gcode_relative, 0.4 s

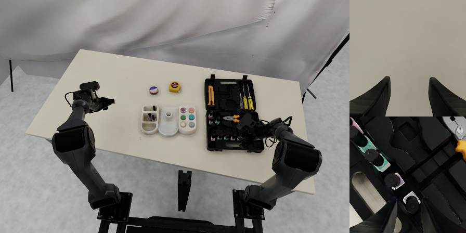R 293 -296 59, 28 30 -91, 73 -68 0, 25. L 414 386 136, 36 9 -93, 24 -97 0, 39. Camera -132 15 962, 51 1 -86, 0 -100 -2

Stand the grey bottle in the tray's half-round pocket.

T1 G91 G1 X-0.6 Y-0.4 Z-0.1 A0.1 B-0.5 C-0.1 S1.4
T2 G91 G1 X0.0 Y0.0 Z0.0 A0.0 B0.0 C0.0 S39.9
